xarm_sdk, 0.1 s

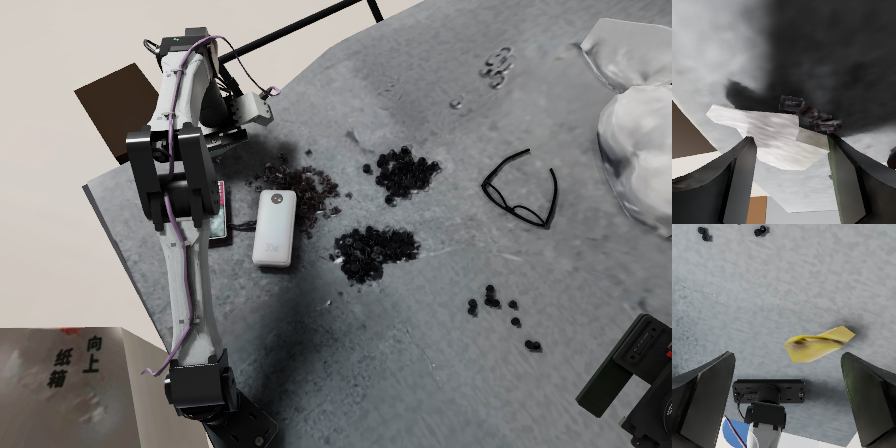R 274 -223 313, 46 -1 -89, 0 -100 1, 87. L 342 545 14, 4 -2 -100, -56 -83 -1, 56. Camera 69 -4 814, 34 26 -90, 62 -79 0
right.set_servo_cartesian([273.9, -223.3, 312.9, 179.4, -27.3, 0.5])
right.set_gripper_position(850)
left.set_servo_cartesian([341.9, 544.7, 13.9, -179.6, -2.2, -34.3])
left.set_gripper_position(547)

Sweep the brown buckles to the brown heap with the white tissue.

right.set_servo_cartesian([273.8, -223.3, 313.0, 179.4, -27.3, 0.5])
left.set_servo_cartesian([367.4, 496.0, 2.1, -183.8, -5.7, -49.6])
left.set_gripper_position(487)
